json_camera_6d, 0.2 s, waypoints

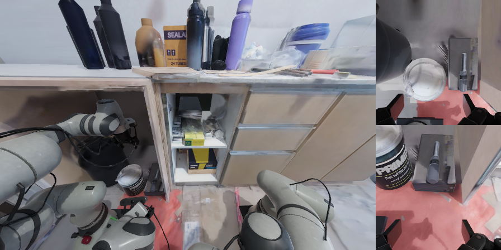R -262 497 629, -2 33 94, 100 -5 4, 88. L -395 157 713, -3 76 65, 100 0 4, 88. Camera 949, 2 -84 -54
{"right": {"position": [-0.262, 0.497, 0.629], "rotation": [-0.063, -0.942, 0.330, 0.998, -0.054, 0.036], "gripper": 0.088}, "left": {"position": [-0.395, 0.157, 0.713], "rotation": [-0.033, -0.649, 0.760, 0.999, 0.001, 0.044], "gripper": 0.088}}

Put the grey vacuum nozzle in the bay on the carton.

{"done": true}
